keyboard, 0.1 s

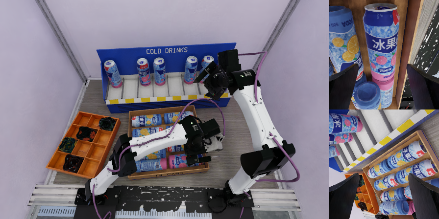R 161 577 507, -20 72 66, 71 57 -41, 79. L 106 770 261, 23 97 -3, 10 -5 -99, 79. Camera 892, -1 83 56, 100 2 0

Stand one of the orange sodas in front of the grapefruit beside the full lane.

L> a1 f11 k1 j1
